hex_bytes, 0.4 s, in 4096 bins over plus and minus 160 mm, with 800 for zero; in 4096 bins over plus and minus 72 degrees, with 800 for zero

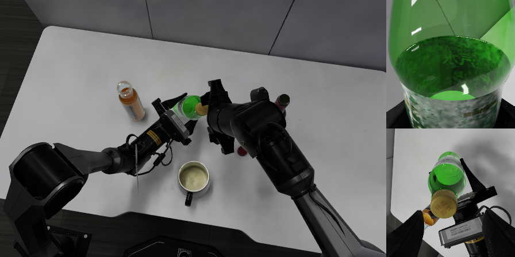R 38 587 238, -26 86 44, 18 49 -85, 53. L -9 737 322, 67 18 72, 58 48 -66, 60. Camera 864, 0 94 33, 100 0 0

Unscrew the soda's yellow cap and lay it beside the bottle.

8058037F180080080079980B7EE7FD8047FC7FFCD5
